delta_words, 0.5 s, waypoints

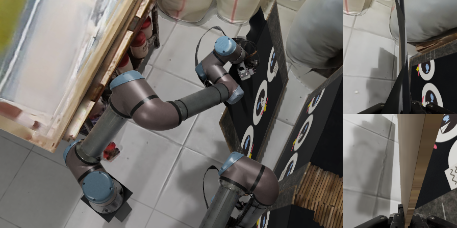R 383 1993 375, 55 73 41, 83 -44 -35, 6. L 359 1586 836, 50 86 14, 83 -43 -35, 6. Camera 2234, 0 93 36, 100 0 0

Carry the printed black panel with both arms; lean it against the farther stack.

R right 8 down 142 away 4 tipaway 6 cw 5 tipright 1 close 6 L right 45 down 93 near 45 tipaway 6 cw 6 tipright 1 close 6
